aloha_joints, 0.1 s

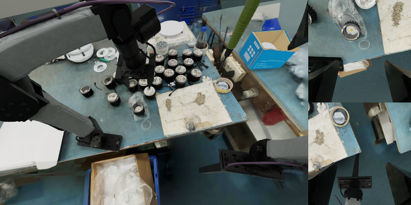R joints -12 84 111 -86 -5 -9, 275 -355 329, 51 -1 -86, -3 -100 0, 87. L joints -42 86 85 -80 -9 -44, 197 137 204, 23 1 -97, 5 -100 0, 79. Camera -89 0 571, 49 15 -86, 16 -98 -8
[-0.732, 1.502, 1.481, -1.389, -0.160, -0.763, 0.91, -0.207, 1.473, 1.935, -1.506, -0.094, -0.152, 1.00]

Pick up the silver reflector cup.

[-0.917, 1.673, 1.498, -1.325, -0.131, -1.071, 0.85, -0.207, 1.473, 1.935, -1.506, -0.094, -0.152, 1.00]
